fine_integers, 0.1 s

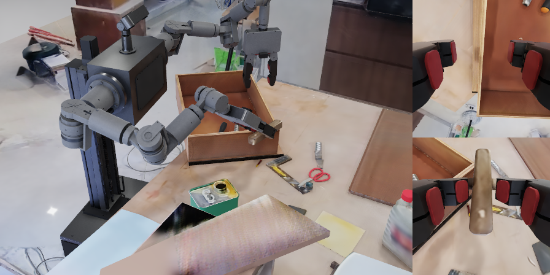R 546 119 210, 37 65 -66, 91 -40 12, 32. L 411 577 190, 0 0 -100, -88 -48 0, 106. Camera 867 -1475 1277, -28 78 -56, 94 34 0
54614,11881,20955,-21252,-14642,-10489,3230,41134,57747,18978,26988,-16040,-36,10600

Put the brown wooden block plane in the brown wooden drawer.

49546,16784,21236,-20054,-15932,-10377,2254,41150,57746,18991,26997,-16027,-41,10565
